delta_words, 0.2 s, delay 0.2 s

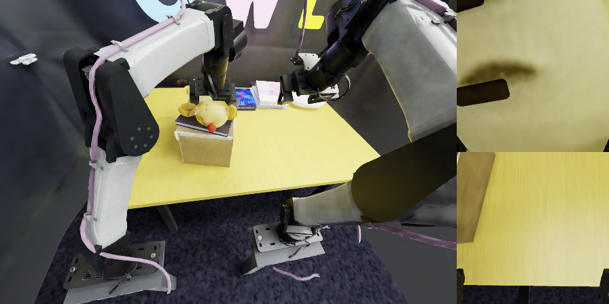R 213 232 415, -8 88 48, 98 -1 18, 90. L -29 298 470, -7 93 36, 99 2 14, 82. Camera 549, 6 75 66, 100 -8 0

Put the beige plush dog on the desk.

L left 12 up 33 near 1 tipaway 5 close 41
